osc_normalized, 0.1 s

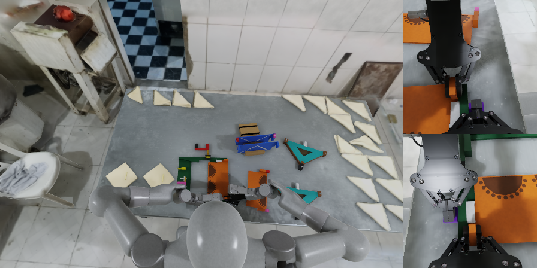R 271 -101 25, 3 71 -70, 100 -4 0, 10. L 238 -65 23, -4 -80 -60, -100 4 0, 0. Camera 14 45 1227, 49 -1 -87, -1 -100 0

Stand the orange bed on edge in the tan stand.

[-0.001, -0.008, 0.000, 0.000, 0.000, 0.000, 1.00, 0.000, 0.000, 0.000, 0.000, 0.000, 0.000, 1.00]
